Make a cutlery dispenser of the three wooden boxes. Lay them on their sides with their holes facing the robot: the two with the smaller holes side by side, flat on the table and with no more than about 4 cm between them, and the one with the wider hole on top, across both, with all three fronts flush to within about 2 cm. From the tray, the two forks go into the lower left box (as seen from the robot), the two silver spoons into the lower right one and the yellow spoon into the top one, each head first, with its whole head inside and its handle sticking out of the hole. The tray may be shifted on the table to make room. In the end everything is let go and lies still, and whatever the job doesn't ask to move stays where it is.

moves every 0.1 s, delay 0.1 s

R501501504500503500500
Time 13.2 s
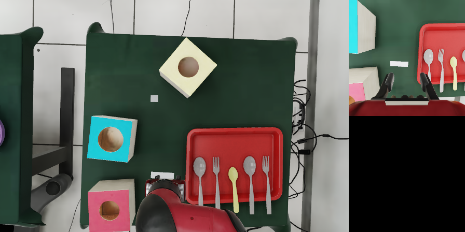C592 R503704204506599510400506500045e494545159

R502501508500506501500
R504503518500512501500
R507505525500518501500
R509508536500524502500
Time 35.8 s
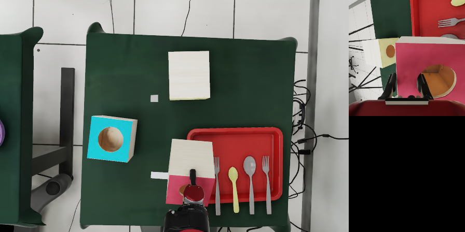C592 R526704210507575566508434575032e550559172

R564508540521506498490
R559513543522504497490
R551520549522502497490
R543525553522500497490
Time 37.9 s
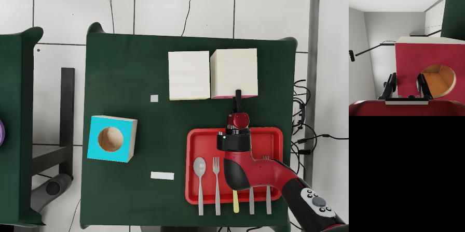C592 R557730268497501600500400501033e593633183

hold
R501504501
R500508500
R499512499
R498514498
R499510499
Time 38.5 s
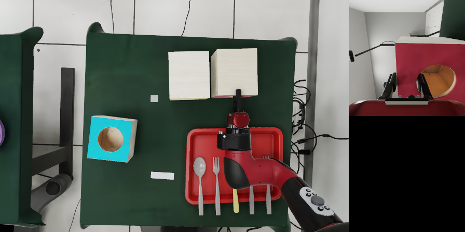C592 R558733269498500600500400500033e593635183

R499505498
R498504498
R498504498
R498504498
R498504498
R499504498
R499503499
R499503499
R499503499499499500514
R499502499499499500513
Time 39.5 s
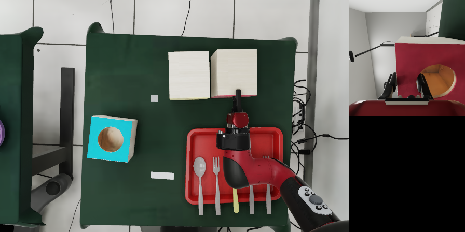C592 R558734269498499600500400499033e593637183

R499502499500500500511
R501498501
hold
R501497501
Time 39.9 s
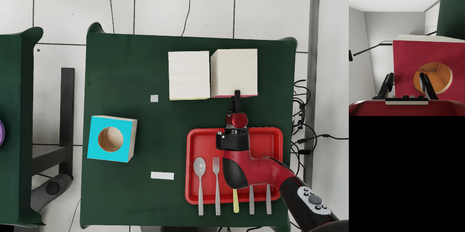C592 R557735268497500600500400500044e593637183

R501498501
R501498500
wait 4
R501500494498500500500
R501499489497500500500
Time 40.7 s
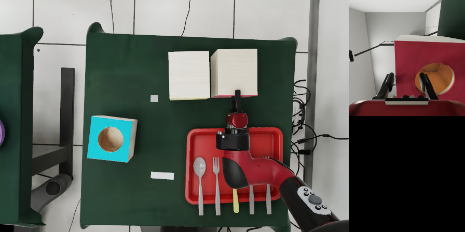C592 R557734268498500600500400500044e593637183

R501499479494500499500
R501500473493500499500
R487496476489500500500
R474493482487501500500
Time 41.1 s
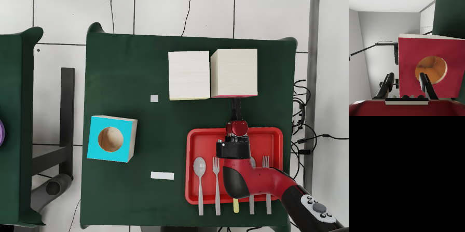C592 R556734261498508600499400508044e594631182

R452486486482501500500
R437485486476500501500
R426480486474500501500
R424478487474500500500
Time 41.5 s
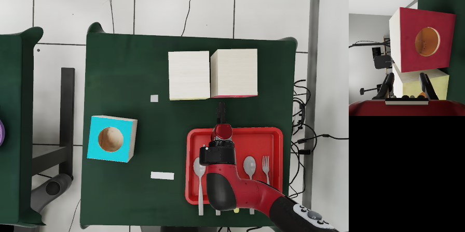C592 R541730256503536593501407536044e583614187

R420478486474499501500
R419475487474498501500
R419474488475498501500
R419473489477499500500
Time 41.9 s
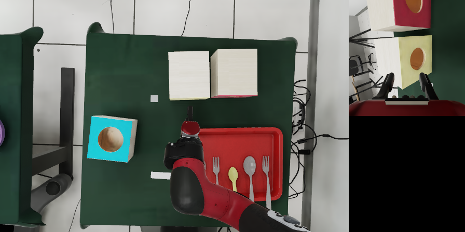C592 R516724250504569572506428569044e549585192

R418478489476499500500
R416482490476498501500
R422489491479499501500e366471457
R444492497489499500500
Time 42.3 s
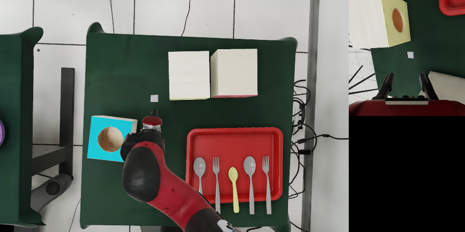C592 R489719245503591541510459591044e503564182

R457502494490499499500
R466503493489500500500
R466497496495499500500
R460496502498498500500
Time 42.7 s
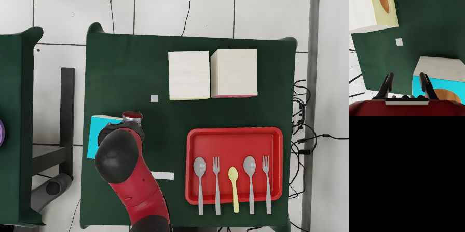C592 R477718244502596527511473596044e466564170

R469503495494499500500
R466507493490499497500e560471511
R473507492491496495500e602450523
R490505497492497496500e621439529
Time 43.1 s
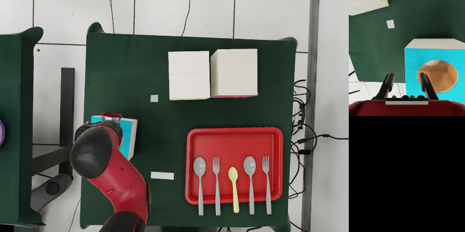C592 R461719242498598519513481597044e443574163

R509503503493500496500e615440523
R519500509496501495500e595443509
R526497517500501495500e571446494
R523494522503501497500e544449479
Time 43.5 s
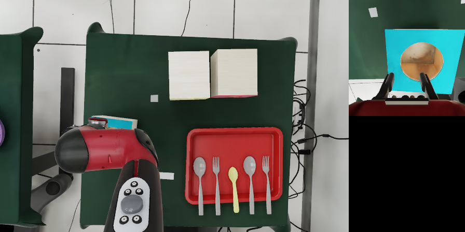C592 R456722237500600509511491599044e462572175

R509495514e521451468
R501499503e509453463
Re507453462
Re507453462
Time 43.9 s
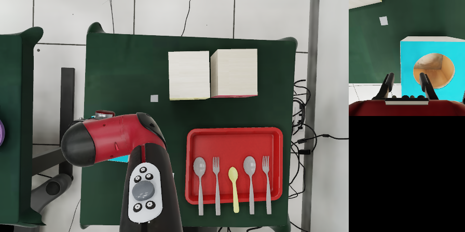C592 R460721242501599512512488599044e470571179

Re507453462
R500501501498500500500
R500503501495500500500
R500507502494500501500
R500510502493500501500
R501511501493500501500
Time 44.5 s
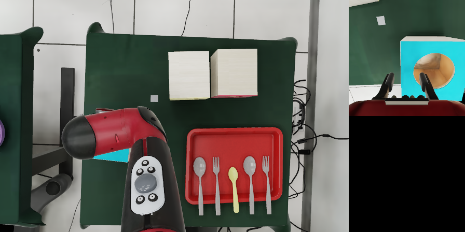C592 R460722242501600505512495599044e471573181

R500511501496500501500
R500512500
R500512499
R500511499
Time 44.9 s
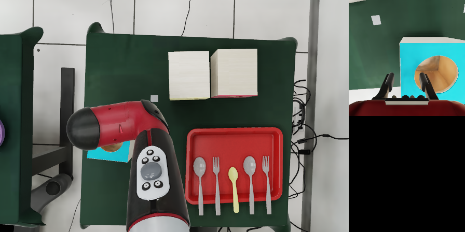C592 R460726242500600501512499599044e472577185

R500507499
R500507499
R499509500
R500509499
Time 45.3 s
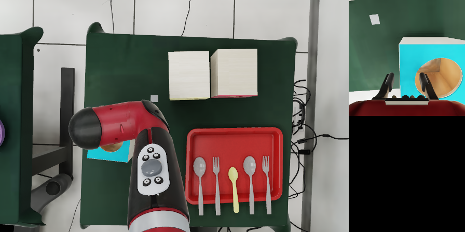C592 R460729242500600501512499599044e472579186

R500505499
R499502499
hold
hold
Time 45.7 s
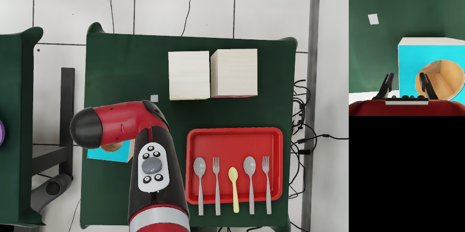C592 R460730242500600501512499599044e472581187

R499501500499500500460
R499501500499500500460
R499501499500500500470
R499501499500500500474
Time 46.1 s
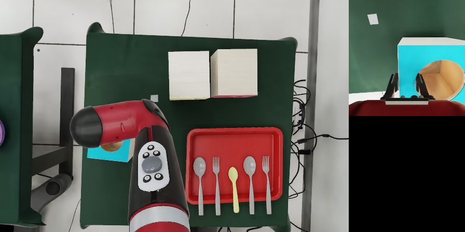C592 R460731242500600500512500599027e472580187

R500501500500500500474
R500501500500500500474
R500495500
R500490500
R508480502506499499490
R516472505513498499490
R530461503519497498490
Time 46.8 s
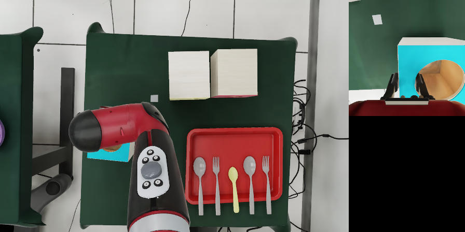C592 R461727243500600506510494599027e473576184

R540453502523497498490
R547447500525497498490
R550444498524497498490
R552445497523498498490
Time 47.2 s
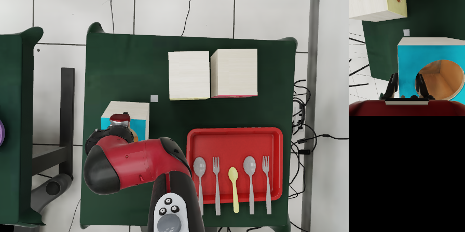C592 R474710244501592539504461592027e479560172

R553446498523498499490
R557450502524499500490
R561455505524500500490
R566468512526500500490
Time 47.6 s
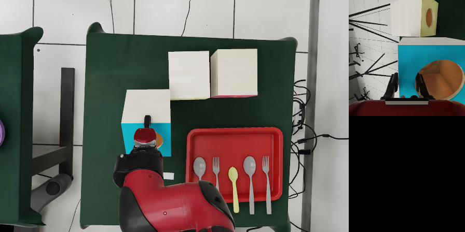C592 R492690245498573568499432573027e490549163

R570480518527500500490e549514532
R571502523527502501490e559537558
R571517526526503502490
R562529528524502501490
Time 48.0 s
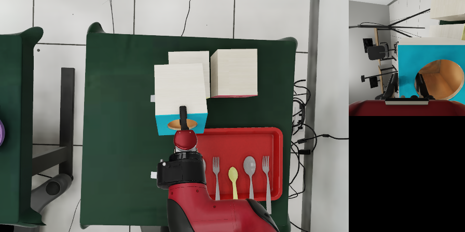C592 R515681254496539592498408539027e507555174

R542526518514502501490
R539529520514502501490e552557538
R535523524518501500490
R538529525516502502490
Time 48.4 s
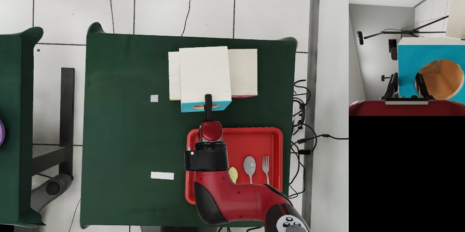C592 R530689263496514599498401514027e526577193

R525523515510501501490
R516516510506501500490
R507506504503501500490
R503501503
